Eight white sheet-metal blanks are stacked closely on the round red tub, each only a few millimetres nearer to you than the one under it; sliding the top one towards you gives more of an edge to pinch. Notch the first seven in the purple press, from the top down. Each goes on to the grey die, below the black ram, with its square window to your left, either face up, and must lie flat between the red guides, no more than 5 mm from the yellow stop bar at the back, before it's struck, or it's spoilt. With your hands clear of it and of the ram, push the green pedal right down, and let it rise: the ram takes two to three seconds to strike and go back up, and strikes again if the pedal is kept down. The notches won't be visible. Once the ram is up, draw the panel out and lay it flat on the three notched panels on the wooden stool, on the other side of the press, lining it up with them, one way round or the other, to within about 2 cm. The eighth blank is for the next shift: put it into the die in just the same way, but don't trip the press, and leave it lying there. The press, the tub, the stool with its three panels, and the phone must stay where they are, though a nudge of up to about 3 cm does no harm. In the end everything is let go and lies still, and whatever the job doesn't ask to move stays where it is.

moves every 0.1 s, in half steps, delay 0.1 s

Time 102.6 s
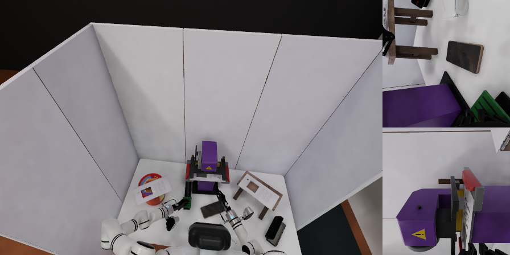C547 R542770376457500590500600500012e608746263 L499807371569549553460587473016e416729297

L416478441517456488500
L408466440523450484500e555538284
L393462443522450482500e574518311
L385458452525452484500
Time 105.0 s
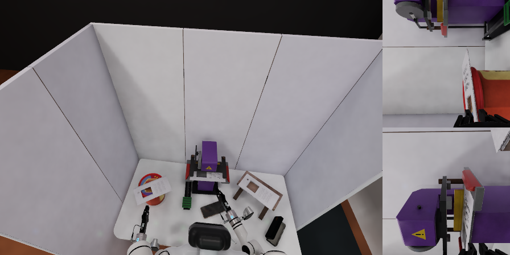C547 R542770377458501591500600499012e607747265 L439785355504500600500600500017e440741243

R472496551 L512518549
R469496559 L502512550
R470494549 L490506545
R477494534 L491502539
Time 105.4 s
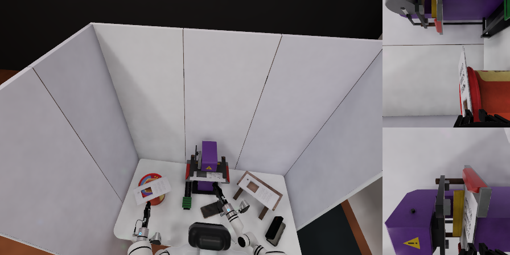C547 R538771386458500591500600500012e603749271 L440788363503500600500600500017e441744248

R482496526 L494508523
R484496526 L499514508
R487496515 L505508493
R492496505 L511506485
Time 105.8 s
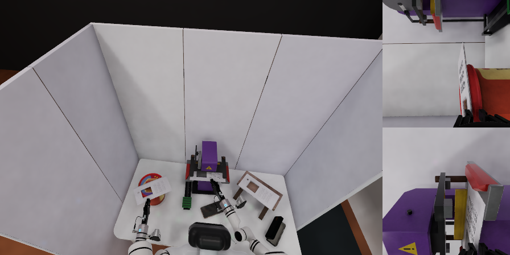C547 R535770391458500591500600500012e600750276 L439789367504499600500600501018e440746252

R496498502500500500488 L514506479
R496498502500500500488 L514506479
R497482488500500500495 L511500487498500500482e491492489
R498470472 L506492495498500500482e487490489
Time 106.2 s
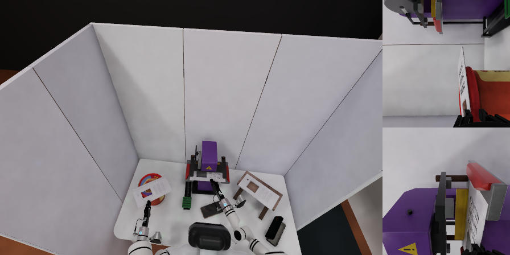C547 R535770392458500591500600500002e600750275 L440789363503498600500600502015e441745250

R514470453 L502494498498500498490
R529480439 L500502496
R531492445 L502498498
R526494457 L504496500
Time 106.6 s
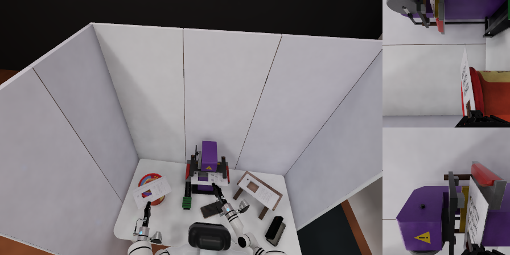C547 R538765382457501590500600499002e603749265 L440787363503499600500600501002e440744249

R514494479 L502498500
R503494494
R498492500
R498492500
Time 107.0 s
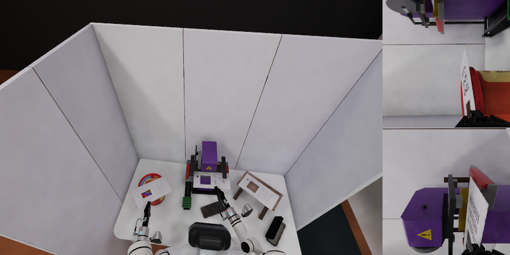C547 R540765378458501591500600499002e606747261 L440787363503500600500600500002e440744248

R500494502
R500494502
R498494502
hold
hold
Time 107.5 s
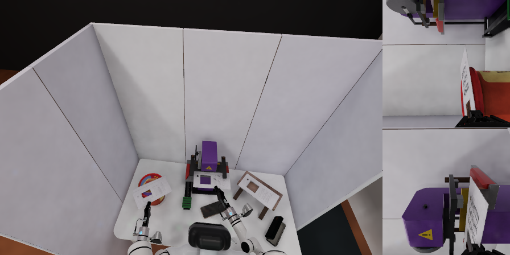C547 R540765378458501591500600499002e605747260 L441787363503499600500600501002e439743247

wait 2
R524500494502508500499 L504476500
R549500486500514500499 L506454499
R586502476498526502499 L530428501500506502499
R614504470500534500499 L552418501498512502499
R634506466500540500499 L587420504500518500499
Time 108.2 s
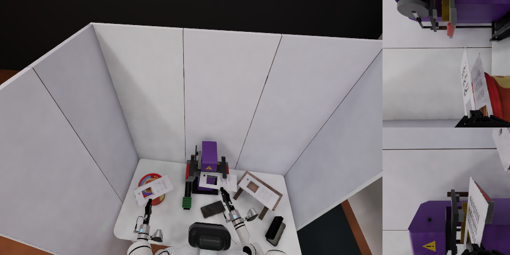C547 R555764374473500596500600500002e603745251 L447773364508499600500600501002e439739242

R637504464498542500499 L605438507498520502499
R637512462498542500499e458484433 L625466509498524502499
R635520460498542502499e455490448 L629488511500526500499
R623532463500538500499 L638502512500528500499
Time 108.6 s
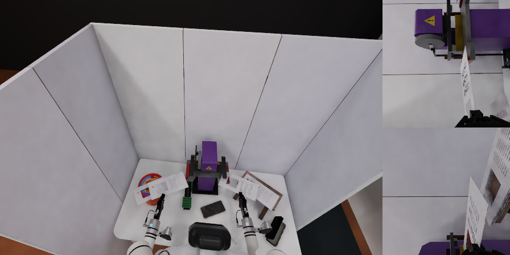C547 R580765368498500600500600500002e598743239 L468765365522500598500600500002e439738239

R614540468500536500499 L640494516502526500499e525534534
R582534477498526500499 L638496514500526500499e529536538
R555522483500518500499 L638496514502526500499
R525514492500508500499 L630498513502526500499
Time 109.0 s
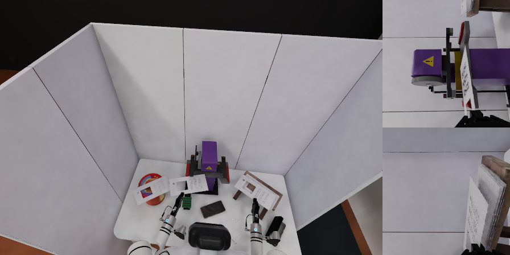C547 R600771362520500598500600500002e593743236 L496765368540500592500600500002e442744246

R508506497 L624496513502524500499
L589494510502518500499
L563496506500512500499
L528498503
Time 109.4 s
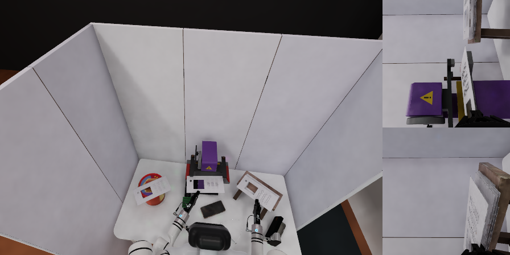C547 R602772361522500598500600500002e592743236 L519765370554500584500600500002e445749256

L512496501
L502496502
hold
hold
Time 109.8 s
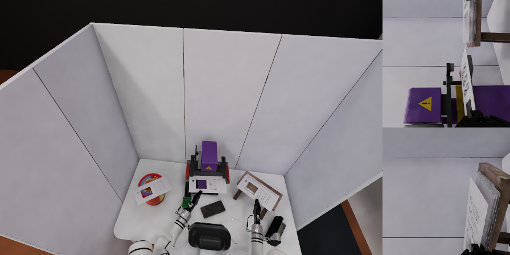C547 R602772361522500597500600500002e593743236 L520765370554500584500600500002e446750258

hold
R502510500 L500508518502502500499
R504520502 L499520534502506500499
R502516504500500500514 L498522550
R498504504502500500511 L501512558502504500499
R498502502500500500508 L503504560
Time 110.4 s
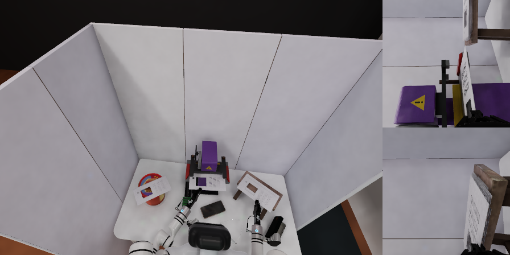C547 R603775361523500597500600500008e593744238 L520769377557500582500600500002e444751267

R498506500 L503496560
R494506482 L502496546
R491504467e509488485 L503498532
R486502473e507490487 L502500524
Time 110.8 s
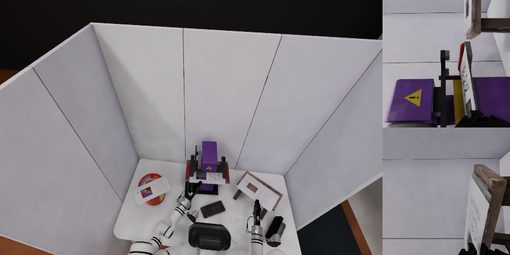C547 R602775359523500597500600500012e593743237 L521770388558499582500600501002e444752277

R487498487 L500498524
R477494508 L499498516
R466492523 L499500506
R474492528 L498500502500500500518
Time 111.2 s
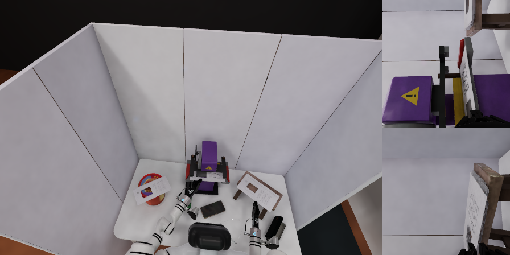C547 R597774359523500597501600500012e592743236 L521770391558499582500600501002e445752281

R488496525 L498500502500500500518
R504498522 L498502502500500500514
R510500521 L496504502
R514502519e522504520 L484504483
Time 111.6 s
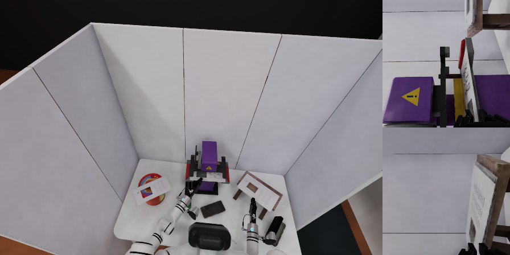C547 R597773363523500597500600500012e591745238 L521770391558499581500600501018e445752280

R512504517e526504522 L473502466
R507504511 L464512451
R503502506 L461516445
R487504487 L457546448493504507482e448478475
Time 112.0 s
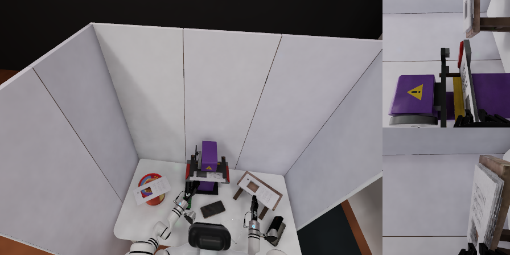C547 R600773366523500597500600500012e594745241 L516770384558499582500600501018e440751276

R473504472 L458568452485510513482e433472494
R446504463500494500500 L457586468476518522491
R430500462500488500500 L464590479471526531500
R406498484500472500500 L465592487469528537500
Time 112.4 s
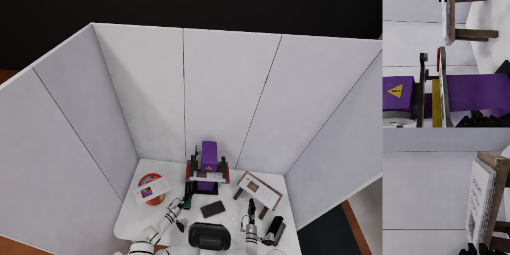C547 R590773360518500598500600500012e594744239 L507786375566520573486598486000e425742280

R396494505500460500500 L465592487469530537500
R384492522500452498500 L467588489473528533500
R378494527500450498500 L465584495477524530500
R376492529500450498500 L482564496488516519500
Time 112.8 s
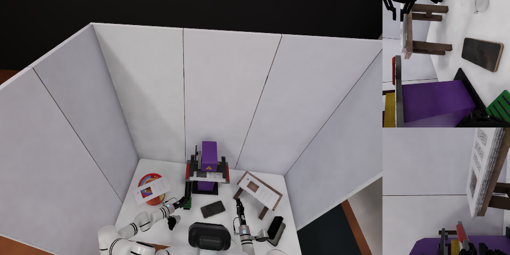C547 R567771363488500599499600500012e602743243 L501805372570549552461587470000e415730298

R378492531500450498500 L492546501497508510500
R397492539500460498500 L502526496
R414498550500470498500 L504508498
R446500545500484500500
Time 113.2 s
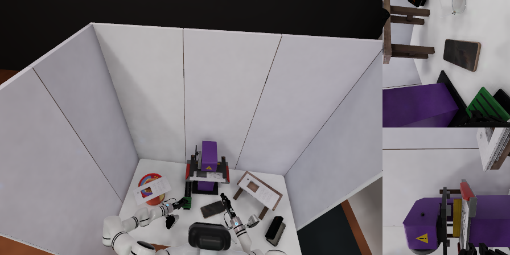C547 R548770370462500593500600500012e609744255 L499811373569553549457585470000e417728305

R465500537502492500500
R486502519
R493502507e490506499
Re491504491
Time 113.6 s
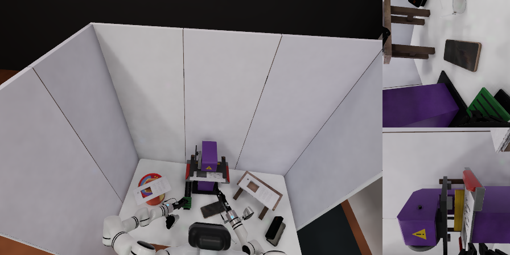C547 R542769376457499590500600501012e608746264 L500811373569553549457585470000e417728305

R498504498
R500504498
R500504500
hold
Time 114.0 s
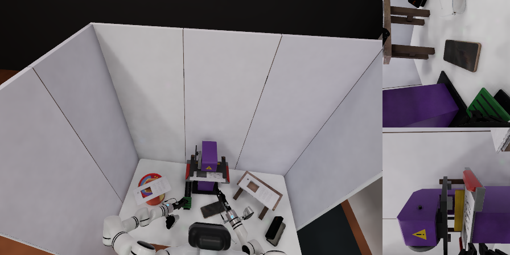C547 R542769376457499590500600501012e608746263 L500811373569553549457585470000e417728305

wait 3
L502516500
L502534500
L502538498
L502534498
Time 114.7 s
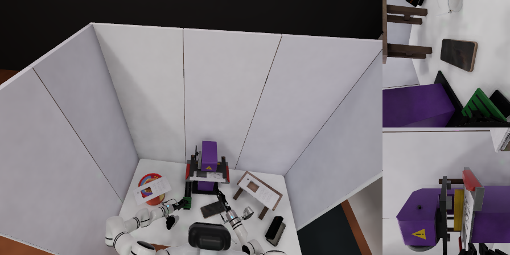C547 R542770376457500590500600500012e608746263 L500814373570552549457585470000e419730305

L498536496
L496534496
L496522496
L496512496
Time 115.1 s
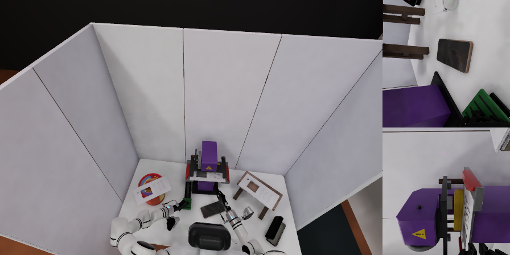C547 R542770376457500590500600500012e608746263 L500820373570551549458586471000e422733305

L496486496
L496464498
L484446495502494500519
L471438491504490500519
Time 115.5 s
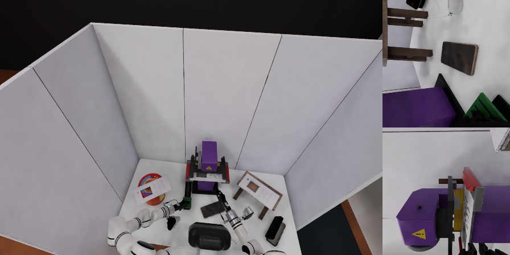C547 R542770376457500590500600500012e608746263 L502814372571551549458586471001e420732303

L451452470510476497516
L436464460517466492500
L414478439517456488500
L404466440523450484500
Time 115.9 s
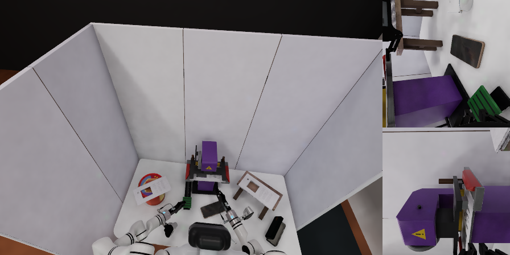C547 R542770376457500590500600500012e608746263 L492804366563543565466590474018e415733280

L391460445524450482500e578516316
L379460455523450484500
L376460459523452488500
L376458463525454486500
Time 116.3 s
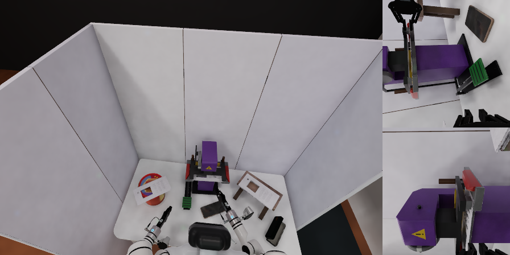C547 R542770376457500590500600500012e608746263 L470795355540523589484597482018e428737247

L376458465525456486500
L381458466523456488500
L400466487517464490500e545512488
L418474505513472493500
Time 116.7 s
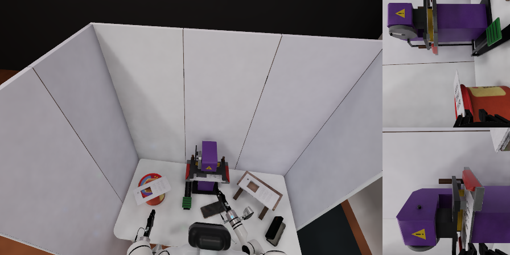C547 R542770376457500590500600500012e608746263 L444787349510504599498600496018e439738240

L450484527510486497500
L473494537504494498500
L488494525
L495498509
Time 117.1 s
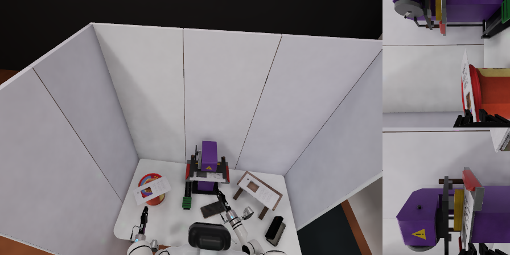C547 R542770376457500590500600500012e608746263 L438784354504499600500600501018e441740241

L496500500
L496500500
L496500500
L496502500
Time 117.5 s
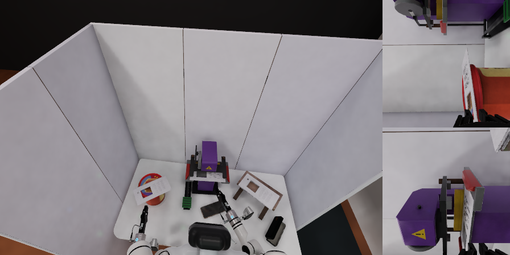C547 R542770376457500590500600500012e608746263 L438784354504499600500600501018e441740242

L496500500
hold
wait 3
R491500517 L510510517500498500500
R485500533 L521522534500496500500
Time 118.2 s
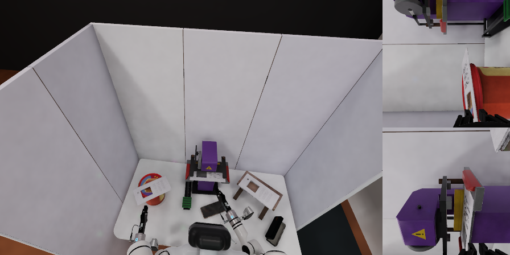C547 R542770376457500590500600500012e607747264 L437785355503500600500600500018e441741242

R474496548 L520520546500496500500
R471498557 L506514548
R472496547 L492508543
R479494534e476510524 L487504539
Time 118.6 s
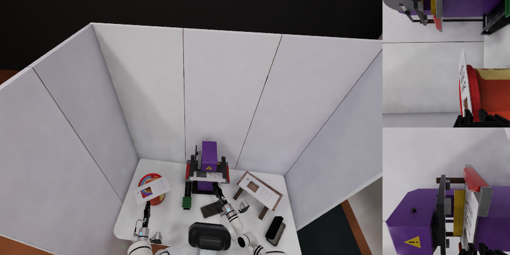C547 R538770386457500590500600500012e603749270 L439788363501500600499600500018e443745248

R484498527 L492508523
R484498524 L499516508
R489498513 L505512491
R496498504 L511506483
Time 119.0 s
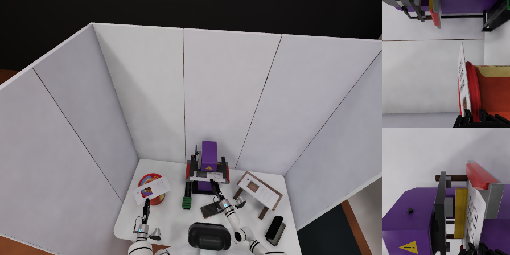C547 R535770391457500590500600500012e599751274 L438790367500499600499600501019e442747252

R500500502500502500488 L512506477e493494489
R498498502500502500488 L512506479e491494491
R499484488498500500495e509498487 L507500487500500498481
R500470474e513496469 L503492494500500500481
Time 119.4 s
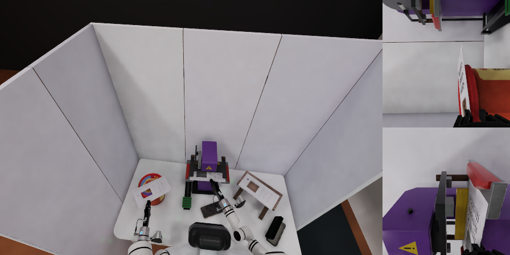C547 R535769391458500591500600500002e599751274 L440789364500498600500600502015e442746251

R516470452 L502494496498500500489
R531484439 L500502496
R533494445 L502498498
R526494457 L502496498e485492493
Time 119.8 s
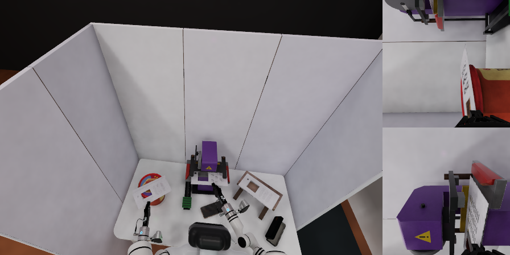C547 R537765382457501590500600499002e603749265 L440787363500499600500600501002e442745249

R514494479 L502498498e486494497
R508496495
R502494502
R500494502
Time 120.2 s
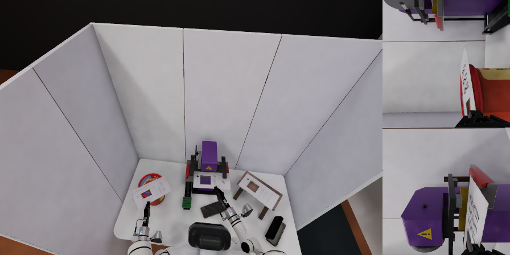C547 R540765377457501590500600499002e606747260 L440787363500499600500600501002e440744248

R500494502
R500494502
R500496500
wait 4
R524500494500508500499 L502476500
R547500488500516500499 L506454499
R588502478500526500499 L528428500500506500499
R614502472500534500499 L550418502498510500499
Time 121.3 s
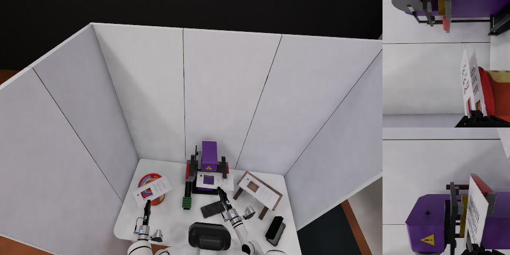C547 R547764376464500593500600500002e604746255 L442780364501499600500600501002e440742245

R634504466500540500499 L585420505498518500499
R635506464498542502499 L605438505498522500499
R635512464498542500499e460484437 L623466509498526500499
R635518462500542500499 L631488510498528500499
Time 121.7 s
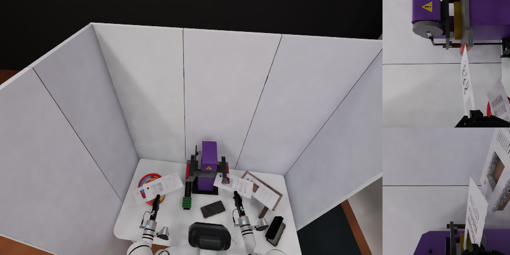C547 R573764369492500600500600500002e600743242 L460765365515499599500600501002e439737239

R623530465500538500499 L638502512498528500499
R614538468498534500499 L640498514502528500499e519532534
R582530477498524500499 L640498514502530500499
R557522483500518500499 L638498514500530500499
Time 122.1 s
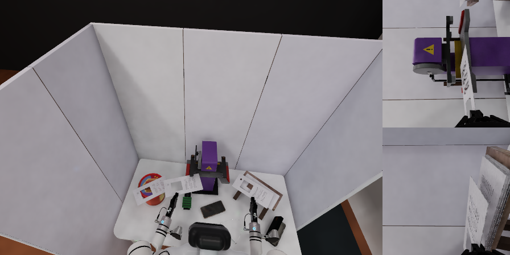C547 R597770363517500599500600500002e594742236 L488765367535500594500600500002e440742245

R525512492500508500499 L630496513500526500499
R508506497 L624496513500524500499
L591498510500518498499
L565496506502514498499
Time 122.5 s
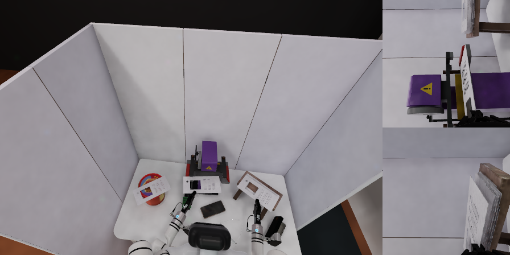C547 R602772361522500597500600500002e593743236 L515765370552500585500600500002e443748255

L530500503500506500499
L512498501
hold
hold
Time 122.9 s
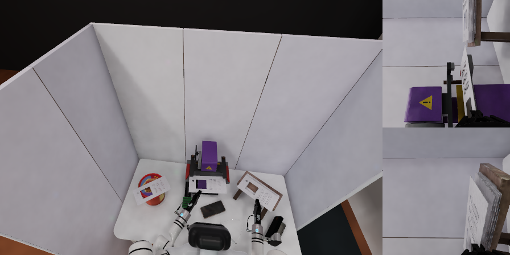C547 R602772361522500597500600500002e593743236 L519765370555500584500600500002e444750260

hold
R500510502 L500510518500502500499
R502520504 L501520534
R500514504500500500514 L501520552502504500499
R498502502502500500511 L503512558
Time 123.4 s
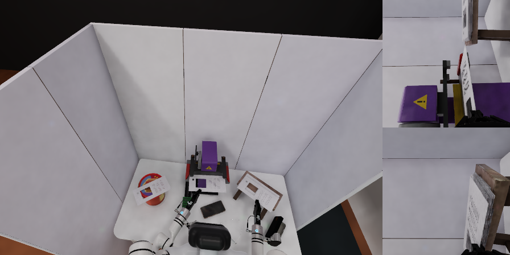C547 R603774361522501597500600499003e593743237 L519769375556501583499600500002e443751264

R498502500502500500508 L504502562
R498506500 L505498562
R493506485 L504496548
R489504469 L503496534
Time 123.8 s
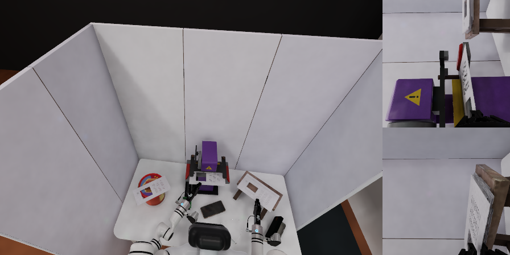C547 R603774361523499597500600501012e593744238 L520770386557500582500600501002e443752276

R487504471 L502498526
R487498485 L500500524
R475492508e494504503 L499500516
R466490523e487512511 L501498508
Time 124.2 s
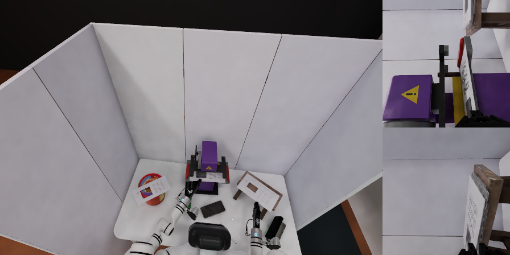C547 R600774357523500597501600500012e592743235 L520770391557499582500600501002e444752281

R472490529 L500500504500500500518
R488496525 L498500502500500500518
R504498522 L498500502500500500514
R510500521 L496504502
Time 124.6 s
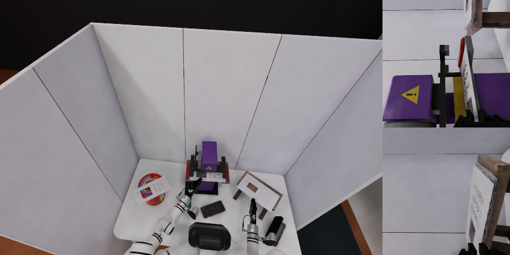C547 R597773362522500597500600500012e591745238 L521770391557499582500600501016e444752281

R514500519 L485504485
R514502517 L473502468
R509504511e521500512 L464510451
R502504504e519500510 L461516445e460486457
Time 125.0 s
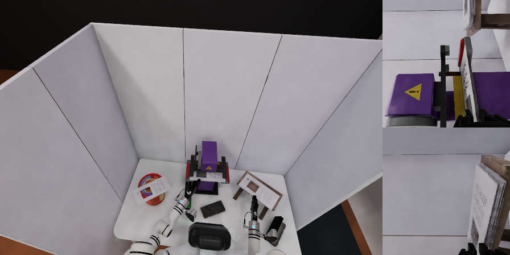C547 R600772366523499597500600501012e592745240 L517770387557499582500600501018e441751278

R485504487 L457546448493504507482e446478475
R471504470 L456568452485510511482
R448502462498494500500 L459586466476520524491
R432500462498488500500 L464590477471526531500
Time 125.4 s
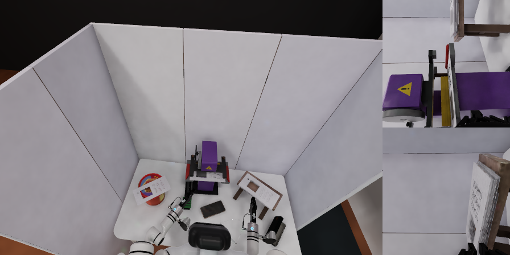C547 R594772362521500598500600500012e594744239 L508782376563512577492599491000e428744278

R408498484500474500500 L465588487469528535500
R394496505500462500500 L467592485469530537500
R382492523500452500500 L469586489473528533500
R380494527500448500500 L469582493477524530500
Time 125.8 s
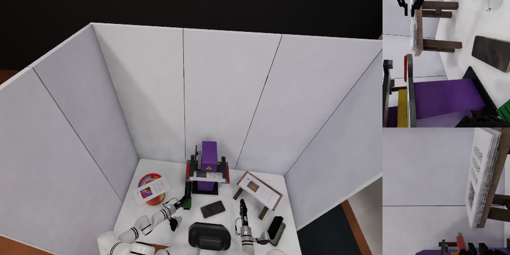C547 R576772361501500600499600500012e597743239 L503798373570539560470592475000e416733293

R378494529500448498500 L484564497488516519500
R378494529500450496500 L494546501495508509500e518506524
R397496539500460498500 L502526496e512514501
R416496550500472498500 L504506498
